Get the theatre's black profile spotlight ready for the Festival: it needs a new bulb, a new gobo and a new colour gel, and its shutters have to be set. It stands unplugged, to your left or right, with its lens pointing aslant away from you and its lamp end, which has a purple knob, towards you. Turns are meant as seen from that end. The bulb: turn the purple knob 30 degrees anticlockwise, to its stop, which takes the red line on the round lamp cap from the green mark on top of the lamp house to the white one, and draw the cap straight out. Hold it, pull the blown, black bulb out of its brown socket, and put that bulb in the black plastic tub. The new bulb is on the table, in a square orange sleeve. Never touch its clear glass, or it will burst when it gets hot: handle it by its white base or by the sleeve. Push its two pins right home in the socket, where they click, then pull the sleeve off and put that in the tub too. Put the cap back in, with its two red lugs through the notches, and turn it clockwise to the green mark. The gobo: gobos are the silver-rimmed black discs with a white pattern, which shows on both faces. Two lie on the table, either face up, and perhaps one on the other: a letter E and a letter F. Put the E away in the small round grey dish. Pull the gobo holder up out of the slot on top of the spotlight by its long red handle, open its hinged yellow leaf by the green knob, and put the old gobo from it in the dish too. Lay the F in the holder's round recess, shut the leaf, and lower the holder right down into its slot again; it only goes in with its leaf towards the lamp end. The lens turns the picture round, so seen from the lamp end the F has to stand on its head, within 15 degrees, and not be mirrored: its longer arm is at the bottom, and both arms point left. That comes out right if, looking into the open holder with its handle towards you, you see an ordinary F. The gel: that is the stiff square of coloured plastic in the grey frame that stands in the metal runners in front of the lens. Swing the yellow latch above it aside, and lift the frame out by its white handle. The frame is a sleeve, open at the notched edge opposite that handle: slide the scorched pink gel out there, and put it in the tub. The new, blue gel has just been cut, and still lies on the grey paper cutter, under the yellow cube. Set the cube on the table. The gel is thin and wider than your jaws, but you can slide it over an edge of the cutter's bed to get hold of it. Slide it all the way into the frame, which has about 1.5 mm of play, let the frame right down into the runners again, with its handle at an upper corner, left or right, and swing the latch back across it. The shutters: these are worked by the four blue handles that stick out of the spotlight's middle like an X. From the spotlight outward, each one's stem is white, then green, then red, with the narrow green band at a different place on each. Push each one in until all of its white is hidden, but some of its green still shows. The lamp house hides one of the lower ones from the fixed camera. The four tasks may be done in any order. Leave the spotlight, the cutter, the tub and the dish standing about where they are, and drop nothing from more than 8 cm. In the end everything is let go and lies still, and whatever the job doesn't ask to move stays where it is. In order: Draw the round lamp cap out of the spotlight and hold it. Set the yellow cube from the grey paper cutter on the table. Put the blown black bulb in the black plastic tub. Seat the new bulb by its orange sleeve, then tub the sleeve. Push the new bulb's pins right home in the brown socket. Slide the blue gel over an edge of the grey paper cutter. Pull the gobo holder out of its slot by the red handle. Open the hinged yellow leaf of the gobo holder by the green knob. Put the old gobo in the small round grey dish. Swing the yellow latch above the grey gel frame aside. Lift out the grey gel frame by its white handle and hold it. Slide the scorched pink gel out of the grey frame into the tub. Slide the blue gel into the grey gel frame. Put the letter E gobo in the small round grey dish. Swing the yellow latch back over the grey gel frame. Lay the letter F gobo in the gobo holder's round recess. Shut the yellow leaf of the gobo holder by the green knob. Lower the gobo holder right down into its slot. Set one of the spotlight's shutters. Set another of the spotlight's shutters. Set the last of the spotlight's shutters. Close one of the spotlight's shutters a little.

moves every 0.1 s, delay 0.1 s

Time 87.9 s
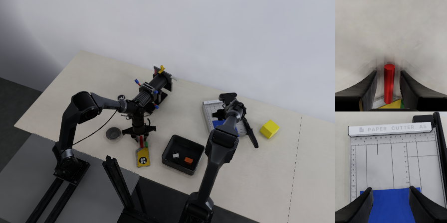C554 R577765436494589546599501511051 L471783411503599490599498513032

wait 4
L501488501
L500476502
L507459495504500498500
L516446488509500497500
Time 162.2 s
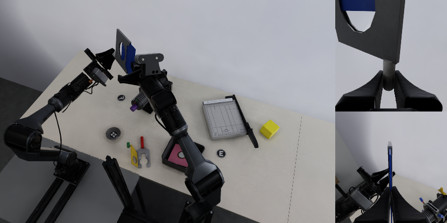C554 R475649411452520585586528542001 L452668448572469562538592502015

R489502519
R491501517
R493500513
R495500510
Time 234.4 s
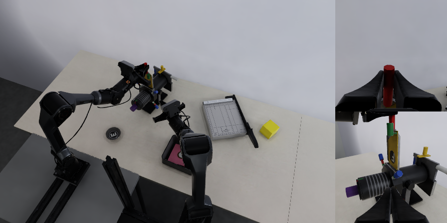C554 R496739438450514585586498551000 L480709470558503581581500442014

L499508499
L499508499
L499508499
L499508499
L499508499
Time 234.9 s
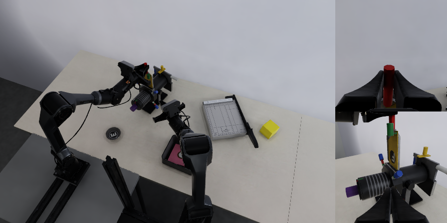C554 R496739438450514585586498551000 L480709470558502581581500442014

L500507499
L500507499
L500507499
L499506500
L499506500
L500506500
L500506499
L500505499
L500505500
L500505500
L500505500
L500504500
L500504499
L500504499
L500504500
L500504500
L500504500
L500503499
L500502500
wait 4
L500500500
L500498499
L500494499
L500491499
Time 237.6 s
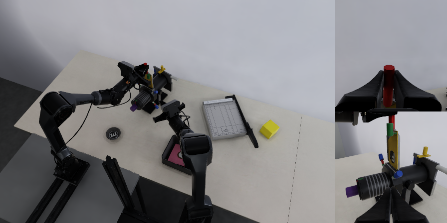C554 R496739438450514585586498551000 L480709470558502581581500442014

L499490500
L499488500
L500479501504500496490
L499475502505499495490
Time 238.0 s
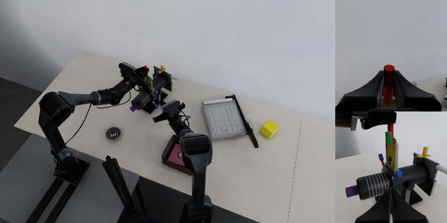C554 R496739438450514585586498551000 L479714469559510580581501441014

L500473502506499494490
L500473502506499494490
L500472502506499494490
L499472502506499494490
L500473502506499495490
L500475502506499495490
L500476502505500495490
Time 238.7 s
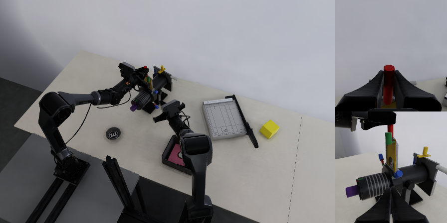C554 R496739438450514585586498551000 L479714469558510581581500441014

L500480501505500496490
L501483501505500497490
L501486501504500497490
L500489501503500498490
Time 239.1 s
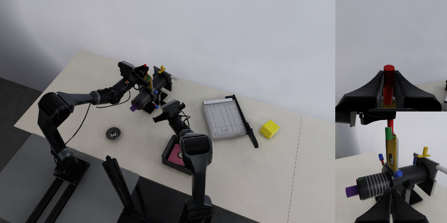C554 R496739438450514585586498551000 L479711469558508581581500442014

L500491501503500498490
L500494500
hold
L500510499497500502490
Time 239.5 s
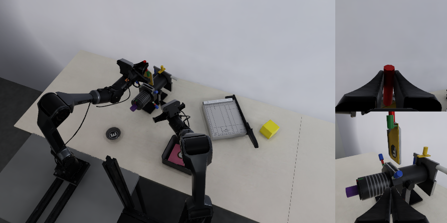C554 R496739438450514585586498551000 L479705470558501581581500442014

L501514499496500503490
L500513499496500503490
L500511500497500502490
L500509500
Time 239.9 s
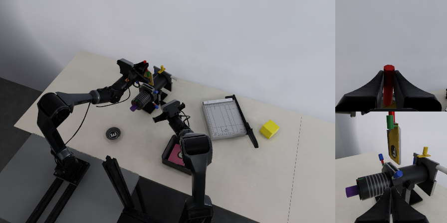C554 R496739438450514585586498551000 L479706470558502581581500442014

L500506500
L500504500
L500504500
L500503501
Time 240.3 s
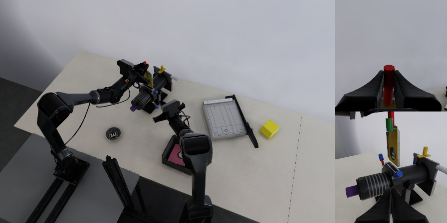C554 R496739438450514585586498551000 L479707470558503581581500442014

L500502500
hold
hold
hold
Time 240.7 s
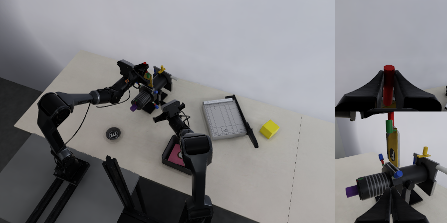C554 R496739438450514585586498551000 L479708470558504581581500442014

hold
L501500501499500501490
L502500501498500502490
L502500502498500503490
L503498502498501503490
L502496502
L501495501
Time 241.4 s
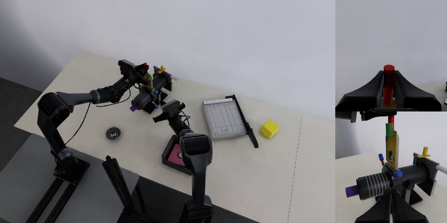C554 R496739438450514585586498551000 L479710470558509581581500442014

L500494501
L501494501
L501494501
L500494501
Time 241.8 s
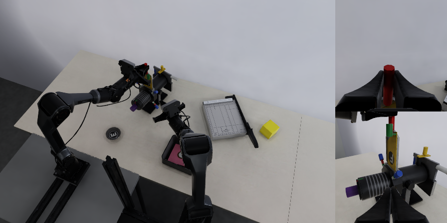C554 R496739438450514585586498551000 L480710470558510581581500441014

L500496500
L500497500
L500497500
L500497500
hold
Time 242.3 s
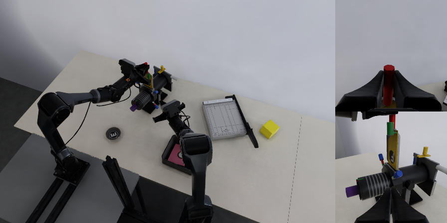C554 R496739438450514585586498551000 L480709470559509580581500441014

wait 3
L498498500
L498499500
L498498500
hold
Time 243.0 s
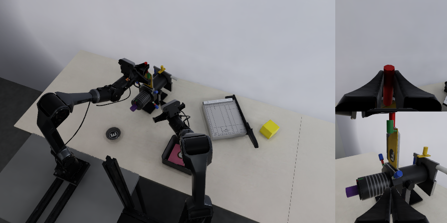C554 R496739438450514585586498551000 L480708470559508580581500441014

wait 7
L500502500
L499504500
L499506500
L499507500
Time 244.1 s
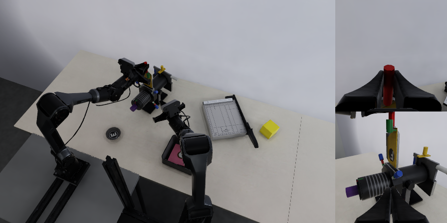C554 R496739438450514585586498551000 L480708470559509580581500441014

L499509500
L500510501
L500511501
L501512501
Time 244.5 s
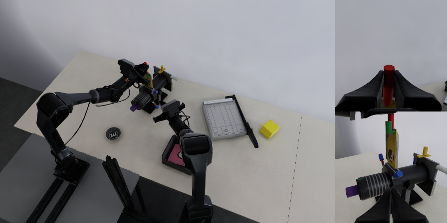C554 R496739438450514585586498551000 L479709470559508580581501441014

L500511501
L500509501
L501508501
L501507501
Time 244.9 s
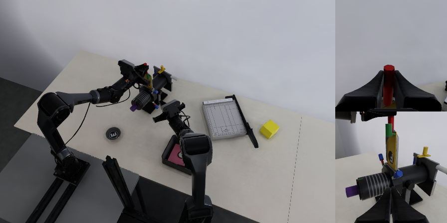C554 R496739438450514585586498551000 L479710470559508580581501441014

L501507501
L500506501
L500504500
hold
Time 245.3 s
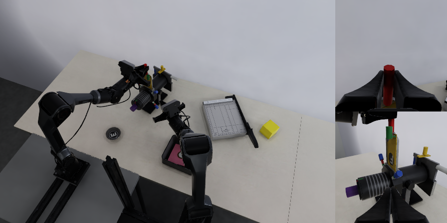C554 R496739438450514585586498551000 L479711470559508580581500441014

hold
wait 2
L500505500
L500509500
L500518500
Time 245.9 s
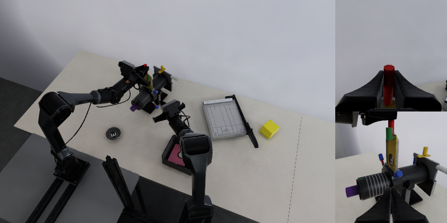C554 R496739438450514585586498551000 L479712470559508581581500441014

L501524500
L501528500
L501528500
L501526499
